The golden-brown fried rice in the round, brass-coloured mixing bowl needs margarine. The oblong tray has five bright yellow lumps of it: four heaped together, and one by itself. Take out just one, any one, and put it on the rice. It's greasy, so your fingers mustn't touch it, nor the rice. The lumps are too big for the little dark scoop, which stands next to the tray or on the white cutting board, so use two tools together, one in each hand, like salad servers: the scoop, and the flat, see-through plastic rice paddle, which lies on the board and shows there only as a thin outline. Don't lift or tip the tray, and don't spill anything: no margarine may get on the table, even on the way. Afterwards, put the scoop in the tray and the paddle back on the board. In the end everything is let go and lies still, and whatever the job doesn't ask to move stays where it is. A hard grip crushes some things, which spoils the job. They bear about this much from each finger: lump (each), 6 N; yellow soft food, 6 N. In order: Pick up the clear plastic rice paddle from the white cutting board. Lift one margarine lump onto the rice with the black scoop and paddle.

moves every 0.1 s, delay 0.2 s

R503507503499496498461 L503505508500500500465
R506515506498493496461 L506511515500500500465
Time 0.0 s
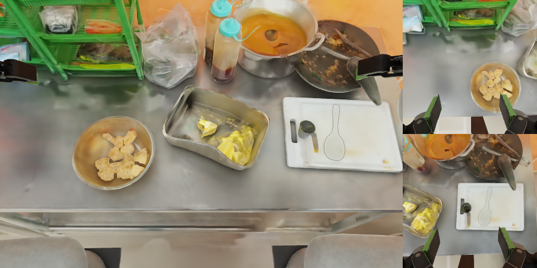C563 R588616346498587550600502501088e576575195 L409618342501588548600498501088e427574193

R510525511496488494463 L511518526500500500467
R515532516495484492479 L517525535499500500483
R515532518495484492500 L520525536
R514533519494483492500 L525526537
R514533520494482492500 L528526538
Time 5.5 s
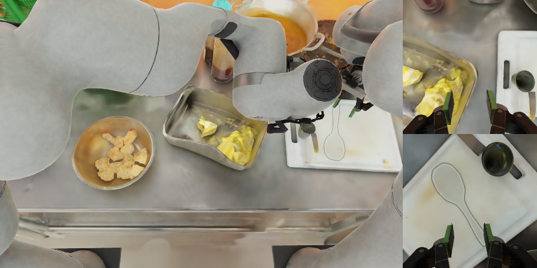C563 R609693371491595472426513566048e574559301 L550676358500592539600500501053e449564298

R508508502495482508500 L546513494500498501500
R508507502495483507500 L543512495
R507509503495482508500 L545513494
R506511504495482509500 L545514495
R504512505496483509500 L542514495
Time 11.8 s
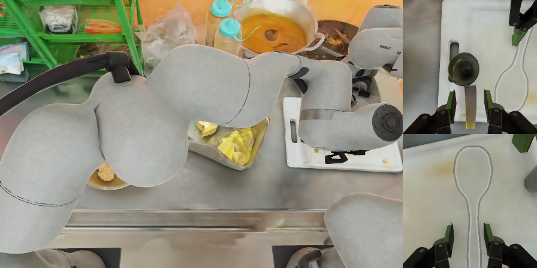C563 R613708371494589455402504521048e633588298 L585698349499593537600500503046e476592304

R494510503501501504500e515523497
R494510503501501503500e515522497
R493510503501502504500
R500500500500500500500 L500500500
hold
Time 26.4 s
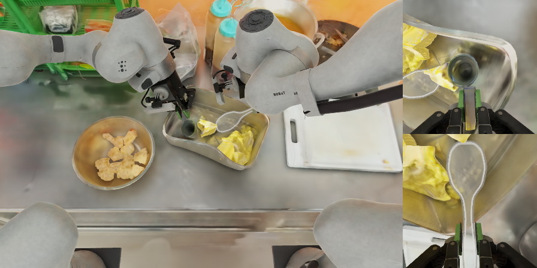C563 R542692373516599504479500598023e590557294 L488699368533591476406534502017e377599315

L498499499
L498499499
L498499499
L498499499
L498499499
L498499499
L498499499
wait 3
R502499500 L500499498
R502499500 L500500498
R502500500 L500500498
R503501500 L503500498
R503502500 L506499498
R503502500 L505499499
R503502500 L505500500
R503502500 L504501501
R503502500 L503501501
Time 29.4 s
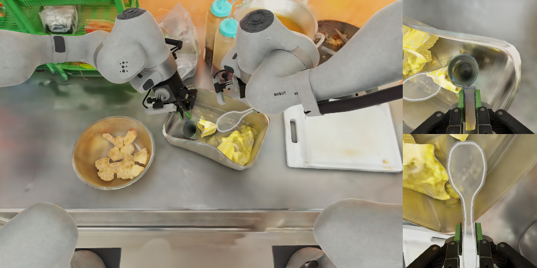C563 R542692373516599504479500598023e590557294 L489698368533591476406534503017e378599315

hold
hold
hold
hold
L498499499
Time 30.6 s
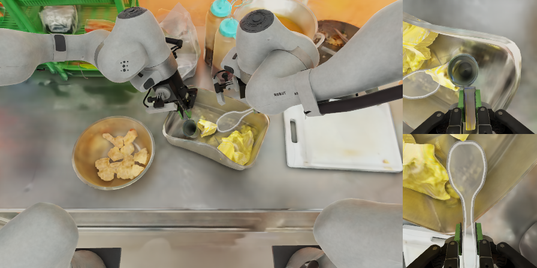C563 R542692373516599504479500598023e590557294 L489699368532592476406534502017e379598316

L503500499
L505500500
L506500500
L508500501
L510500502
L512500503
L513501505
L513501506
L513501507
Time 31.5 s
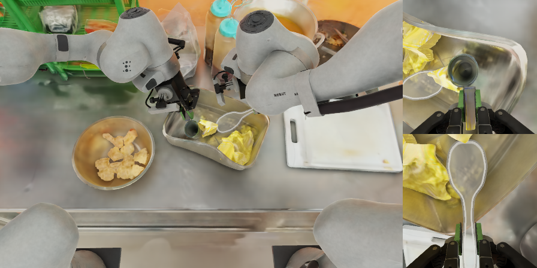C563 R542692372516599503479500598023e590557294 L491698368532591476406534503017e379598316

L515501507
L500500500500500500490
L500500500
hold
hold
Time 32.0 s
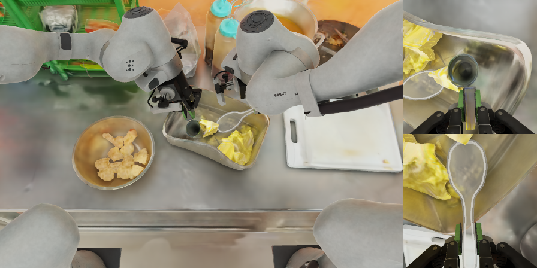C563 R542692372516599504479500598023e590557294 L492698368531592476406533503017e381597317

hold
L502500500
L504501501
L506501501
L507502501
L507502501
L507502501
L507502501
L507502501
L507502502
L507501502
L506501502
L500500500
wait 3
R498496501
R498493501
R498493500
R500495499
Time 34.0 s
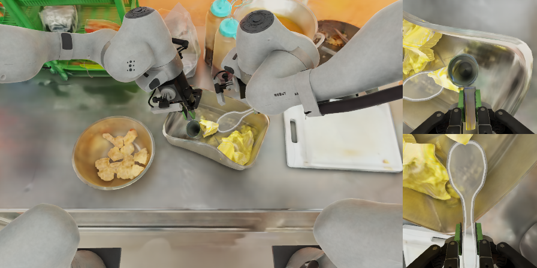C563 R542692373516599504479500598023e590557294 L492699368531592475406533503017e381597317

R502496498
R503497498
R503498497
R503498497
R503498497
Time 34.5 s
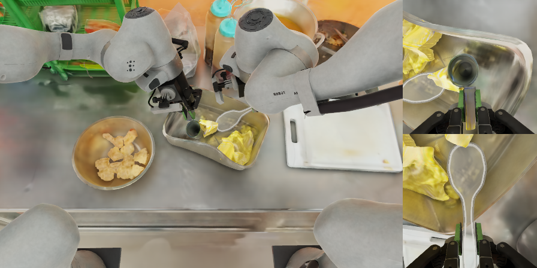C563 R541691373516599505478499598023e590557294 L492699368531592475406533503017e381597317

R504499497
R504499498 L499499498
R505499498 L499500498
R504499499 L499499498
R504499499
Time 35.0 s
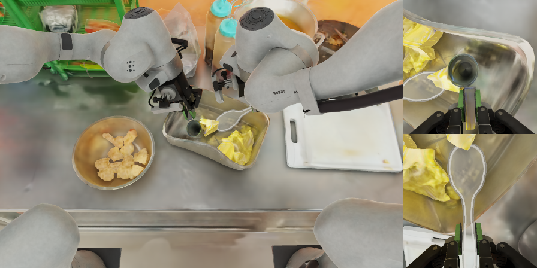C563 R541690373515599504479499598023e590557294 L492699368532592476406533503017e381597317

R504500500
R504500499
R503501499
R502501499
hold
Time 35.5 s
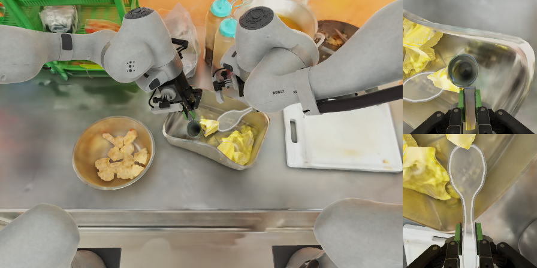C563 R541690373516599504479500598023e590557293 L493699368532592476406533503017e381597317

hold
hold
hold
hold
hold
hold
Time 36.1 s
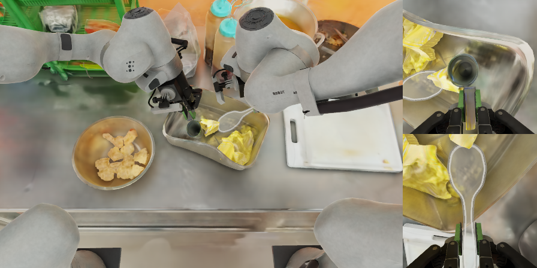C563 R542690372517599504479500598023e590556293 L492698368532592476406534503017e381597317

hold
R501502501 L499500500
R502504501 L499500501
R501506501 L500500502
R500507501 L500500504
R498506501 L501500504
R497505501 L502500505
R496505501 L502500505
R496505501 L502500505
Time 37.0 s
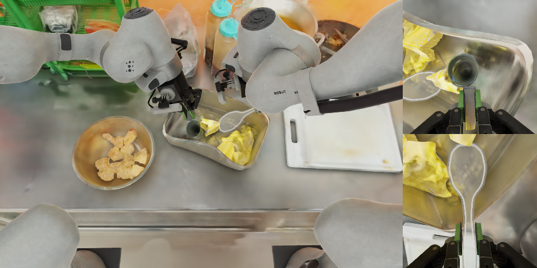C563 R543691372517599503480500598023e590557293 L492699368532592476406533503017e381597317

R496505501 L502500505
R495505501 L502500505
R495504501 L502500505
R495503501 L502500504
R496502501 L503501503
R497502500 L503501501
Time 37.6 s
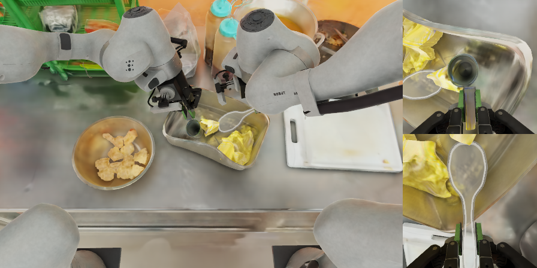C563 R543691372517598504478500598023e589557294 L492698369532592476406533502017e381597317

R497502500 L503501501
R497502500 L502502500
R497502500 L502502500
R497502500 L501502500
R497501500 L501502500
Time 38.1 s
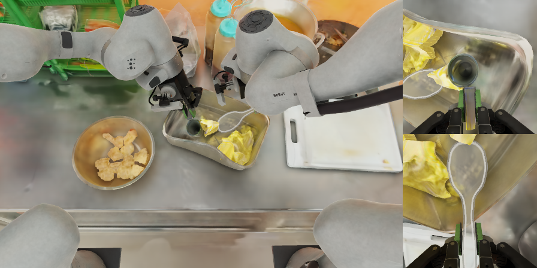C563 R543691373517598504478500597023e589557294 L492698369531592476406533503017e382597317

R497500500 L501502500
R497500500 L501501501
R497500500 L502501501
R497500500 L502501501
R497500500 L502501501
R497500500
R497500500
R497500500
R497500500
R498498500 L497499500
R500497500 L494499498
R498494500 L490498497
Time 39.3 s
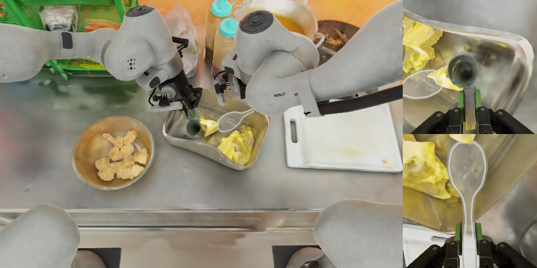C563 R543692372517598504479500598023e590557294 L492699369531592475406533503017e382597317

R497491500 L486497496
R495487499 L482495495
R494485499 L480494493
R496486498 L483494491
R498486497 L486492490
R500485497 L488490489
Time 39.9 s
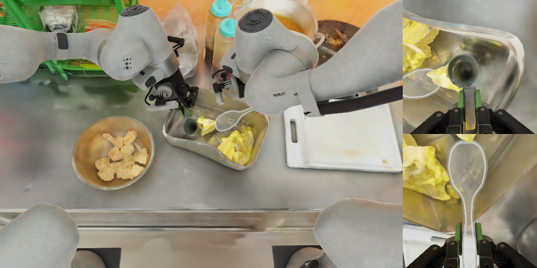C563 R541690373516599505478499598023e590557294 L489699370532592476406534503017e380597316

R501485497 L489489488
R501484496 L489489488
R501484496 L488489488
R502484496499500497490 L489489489
R504486496499500497490 L490490489
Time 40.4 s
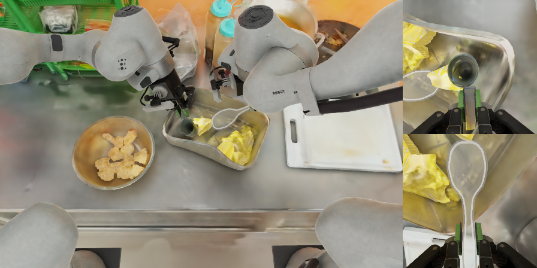C563 R539688373514599505479498598023e591556293 L487698369533591476406534502017e378597315

R507488497499499496490 L491491490
R510490497499500496490 L491493489500501503490
R510490497499500496490 L491493489500501503490
R511490497499500495490 L491493489500501503490
R510491498499499495490 L490494491500501503490
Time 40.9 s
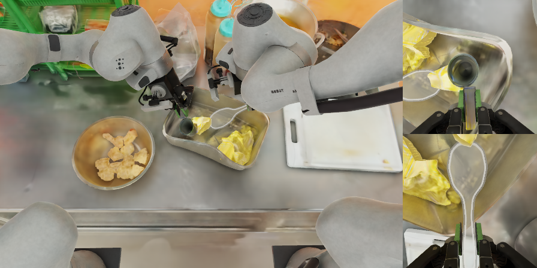C563 R537687372512599505480498598023e591556292 L487697369534591476406535502017e377597314

R509493500500499495490 L490496493500501503490
R509495501500499496490 L490498497501500504490
R507497501 L493500500501500503490
R505499501 L496500501
hold
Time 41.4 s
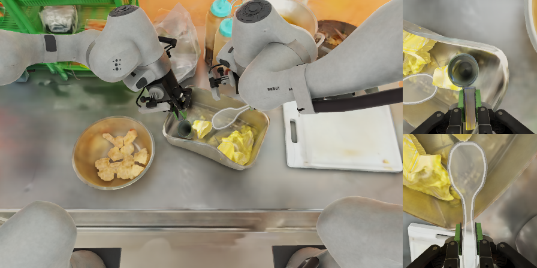C563 R538685371516599504479500598023e588554290 L485696366533591475406534503017e376595312

hold
R499502500 L502501501
R499502500 L503501501
R499502500 L503501501
R498502500 L503501501
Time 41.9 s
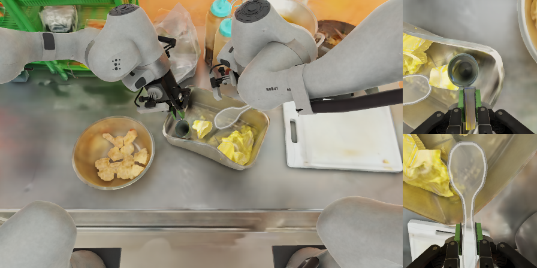C563 R540684372517598504479500598023e586554289 L484695366531592476405532504017e377593311

R498502500 L503501501
R498502500 L503501501
R498502500 L502501501
R497502500 L502501501
R497501500 L502501501
R497501500 L502501501
R497501500 L501501501
R498500500 L501501502
L501501502
L502501502
L502500501
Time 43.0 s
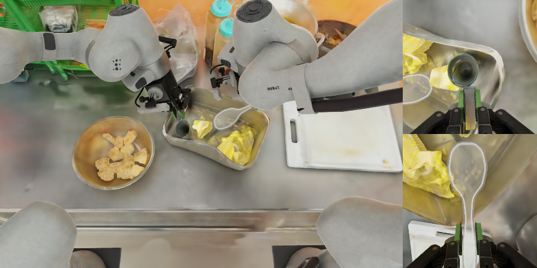C563 R539685371516599503479500598023e587554289 L484696366531592476405532504017e377593312

R500499502 L502500500
hold
hold
hold
hold
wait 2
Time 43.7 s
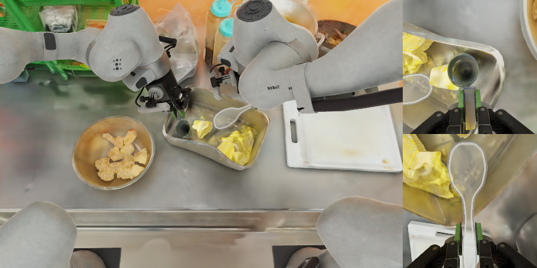C563 R539684372516599503479500598023e588554289 L484696367531592476405532503017e377593312

hold
hold
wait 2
R501504500 L500500501500500499490
R501509499 L500500502500499498490
R499514499500500501490 L500501502
